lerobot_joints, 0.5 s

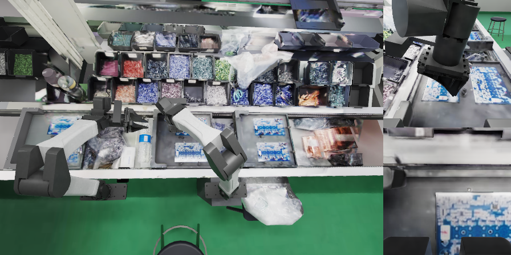R joints 40 112 79 -48 11 39, 280 -49 135, 24 -4 -97, 0 -100 4, 4. L joints -6 94 47 -12 74 58, 293 97 199, 5 -97 -23, -100 -5 1, 24. Camera 36 -67 956, 31 -6 -95, -1 -100 6
{"right_j1.pos": 40.0, "right_j2.pos": 111.7, "right_j3.pos": 79.1, "right_j4.pos": -48.0, "right_j5.pos": 10.9, "right_j6.pos": 39.0, "right_grip.pos": 5, "left_j1.pos": -5.5, "left_j2.pos": 94.0, "left_j3.pos": 46.8, "left_j4.pos": -11.7, "left_j5.pos": 74.2, "left_j6.pos": 57.7, "left_grip.pos": 33}

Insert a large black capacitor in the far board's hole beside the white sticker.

{"right_j1.pos": 39.5, "right_j2.pos": 111.1, "right_j3.pos": 79.9, "right_j4.pos": -46.5, "right_j5.pos": 10.7, "right_j6.pos": 38.6, "right_grip.pos": 0, "left_j1.pos": -5.5, "left_j2.pos": 94.0, "left_j3.pos": 46.8, "left_j4.pos": -11.7, "left_j5.pos": 74.2, "left_j6.pos": 57.7, "left_grip.pos": 33}
